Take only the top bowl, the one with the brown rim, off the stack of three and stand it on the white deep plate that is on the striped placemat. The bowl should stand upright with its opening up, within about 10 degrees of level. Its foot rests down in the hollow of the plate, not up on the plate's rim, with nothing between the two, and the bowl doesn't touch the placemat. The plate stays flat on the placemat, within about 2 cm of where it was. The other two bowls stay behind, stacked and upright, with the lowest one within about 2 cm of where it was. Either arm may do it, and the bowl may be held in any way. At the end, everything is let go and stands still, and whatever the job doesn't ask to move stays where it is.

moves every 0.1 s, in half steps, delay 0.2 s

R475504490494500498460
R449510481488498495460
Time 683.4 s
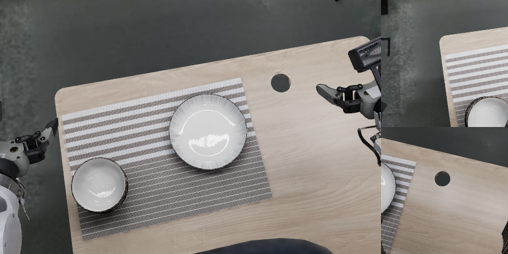C575 R570706332462559571589503545121e589700213 L425700306496556583600501504121e440698183

R404512468480494493460
R378518461475494490460
R360514457474492492460e483502541
R360516455472492492466e487498551
R368520456473492488482
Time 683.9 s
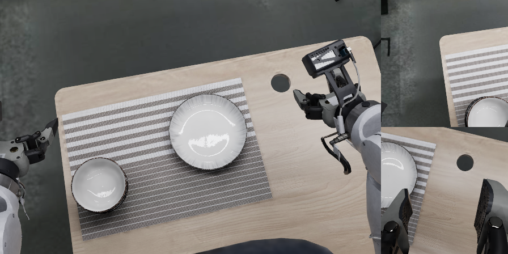C575 R552711325466573559589505544056e585701218 L425700306496556583600501504121e440698183

R366520458473492488493
R366520456473492490500e600416662
R392530459475490480500e567394676
R398530468477492479500
R388526469477492483500
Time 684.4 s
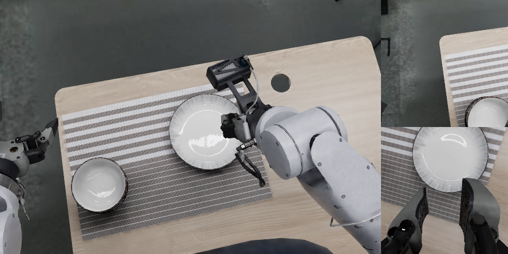C575 R516717312468588534588514546031e590692242 L425700306496556583600501504121e440698183

R378528465475492486500
R376530462475494488500
R374536460473494488500
R372540456471494488500e360470526
R392544461475494490500
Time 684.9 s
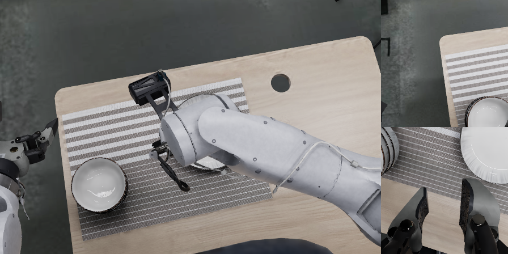C575 R488726302479597510587514547031e574677267 L425700306496556583600501504121e440698183

R410546470481496491500
R443544477484498493500
R465536482490498497500e452482497
R486520493e482486503
R502506504
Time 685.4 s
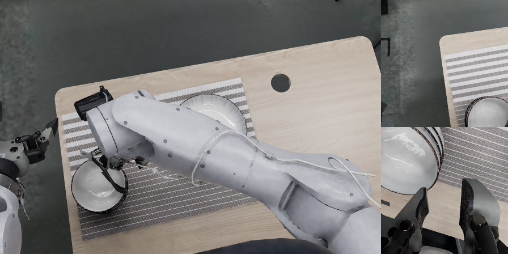C575 R466738293486599490587517547031e548673268 L425700306496556583600501504121e440698183

hold
hold
hold
R496512494
R495526490
R495540486
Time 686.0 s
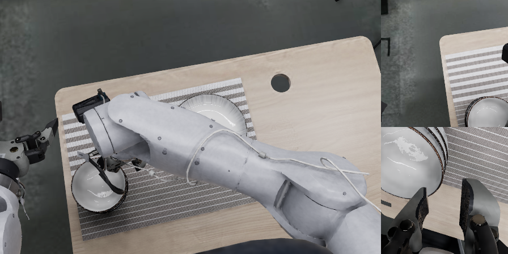C575 R466740293487599490587517547031e546672268 L425700306496556583600501504121e440698183

R495546488498500498500
R494544492e482498495
R494538494e486496497
R500524502
R500514498
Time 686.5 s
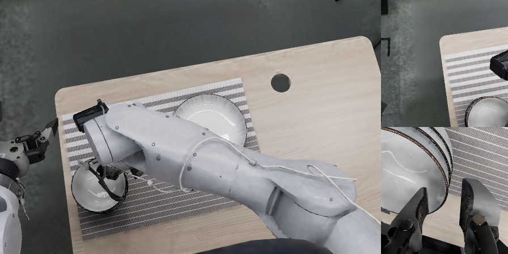C575 R464749291487599489587517546031e544674265 L425700306496556583600501504121e440698183

R498508496498500500469
R500506496498500500469
R498502498500500500482
hold
hold
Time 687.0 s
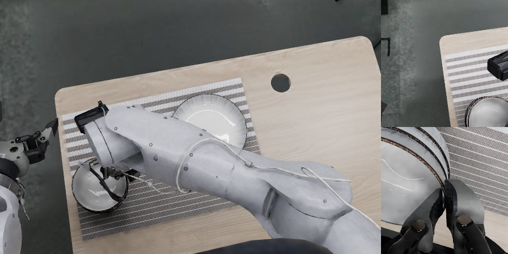C575 R464751291488599489587516547002e542673265 L425700306496556583600501504121e440698183

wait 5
R500484500
R500470500
R500444504500496500498
R502428506500494500498
R521418521502494502498
R540418532502494502498e553452549
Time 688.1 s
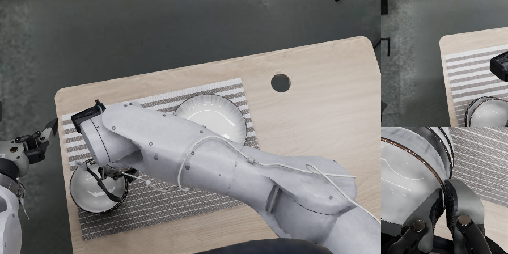C575 R464744290488599488586516548002e545671267 L425700306496556583600501504121e440698183

R575448557502494500498e575456549
R602478576504494498498
R617502579502496498498
R614508575500496500498
R610516573500496500498
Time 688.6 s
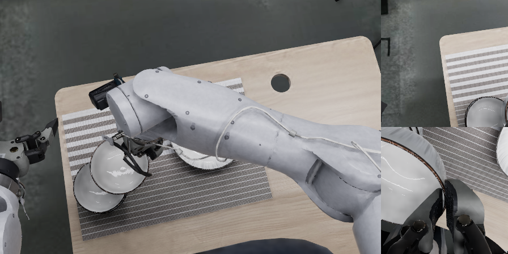C575 R479732300489599488583516554002e558664276 L425700306496556583600501504121e440698183

R610524571500496500498e570476510
R606536569500496500498e558478508
R610544573502496498498
R593552560502498498498
R575558547500498498498
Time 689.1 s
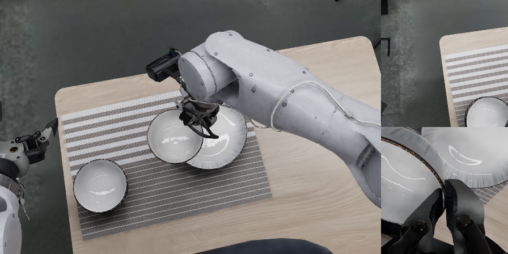C575 R505739317489599487579517559002e574661278 L425700306496556583600501504121e440698183

R550550529
R533538520
R512518507
R504506502
hold
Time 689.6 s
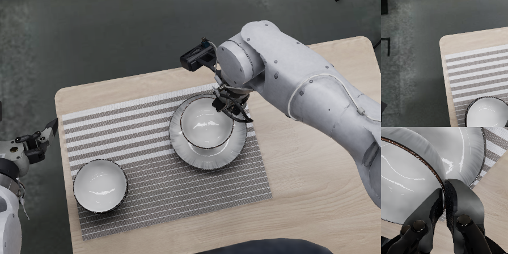C575 R519751326490599487578516561002e576663277 L425700306496556583600501504121e440698183

hold
R500504502500498502499
R502508500
R502510500
R502510500
R502512500
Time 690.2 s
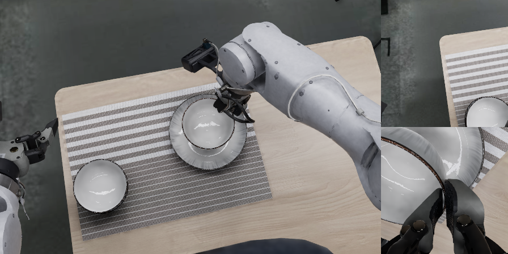C575 R520752326489599487577517561002e576664276 L425700306496556583600501504121e440698183

R502512500
R500512500
R500512500502498500499e498494504
R500510500e498492504
R504508502
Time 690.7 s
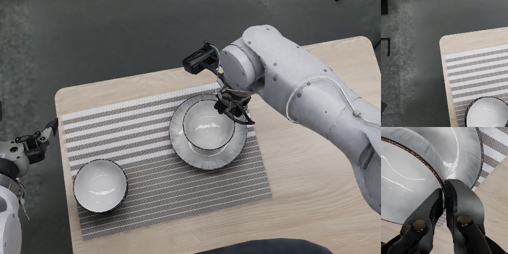C575 R520755326489599487577517561002e575665276 L425700306496556583600501504121e440698183

R502508504
R498506502
R498506500
R498506500
R500508500
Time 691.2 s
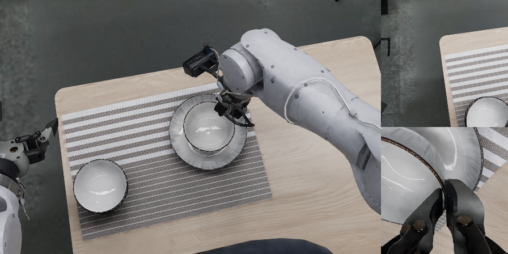C575 R520758326489599488577516562002e574664276 L425700306496556583600501504121e440698183

R500508500
R500500500
R500500500
hold
hold
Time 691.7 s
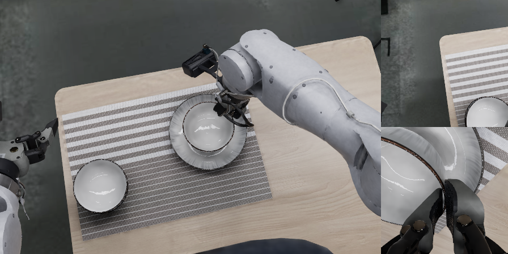C575 R520759326489599488577516562002e574665276 L425700306496556583600501504121e440698183

R502500500500500500530
R502500500500500500530
R502496500500500500523
R502490502500500500506
R504466504
R506444506
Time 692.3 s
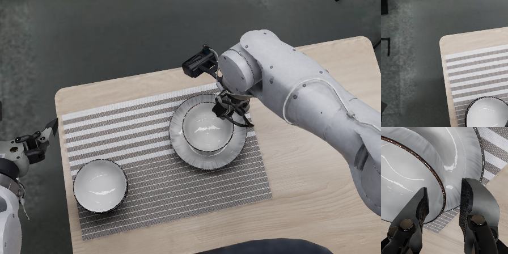C575 R520758326489599488577516562031e574664276 L425700306496556583600501504121e440698183

R507428510
R509420513
R507436510
R506454508
R504478502
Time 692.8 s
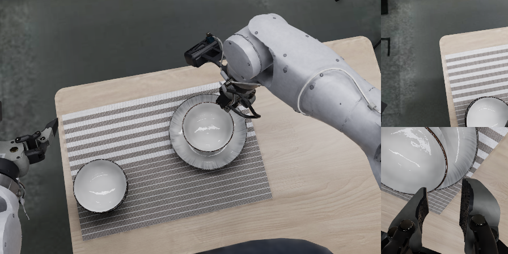C575 R522744327490599487577516562031e580659278 L425700306496556583600501504121e440698183

R502490504e504484506
Re500488504
R504498504
hold
hold
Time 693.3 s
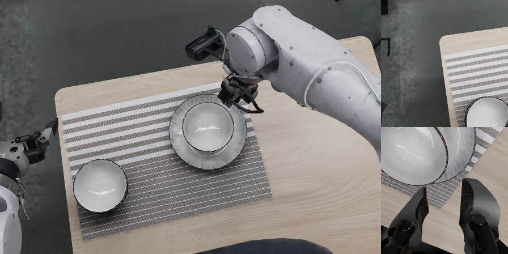C575 R522740328489599487577516562031e582656279 L425700306496556583600501504121e440698183

hold
hold
hold
hold
hold
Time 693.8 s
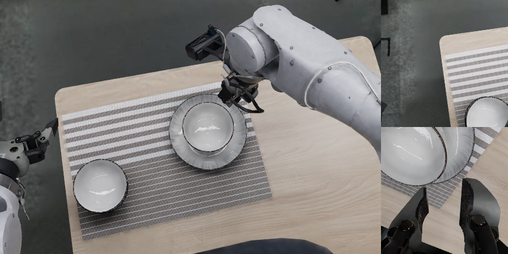C575 R522740328489599488577516562031e582656279 L425700306496556583600501504121e440698183

hold
hold
hold
hold
hold
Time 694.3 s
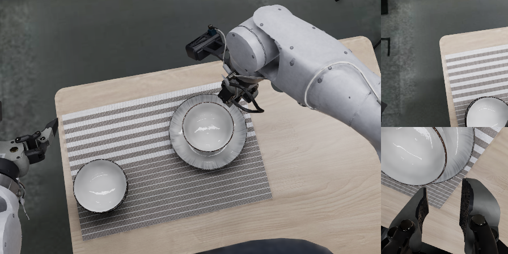C575 R522740328489599488577516562031e582656279 L425700306496556583600501504121e440698183

hold
hold
hold
hold
hold
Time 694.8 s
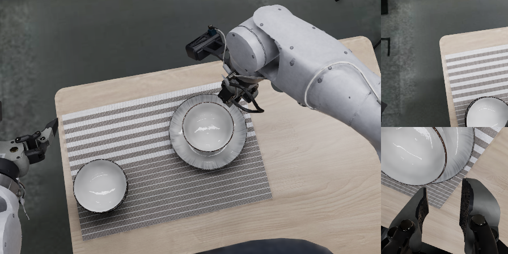C575 R522740328489599488577516562031e582656279 L425700306496556583600501504121e440698183

done
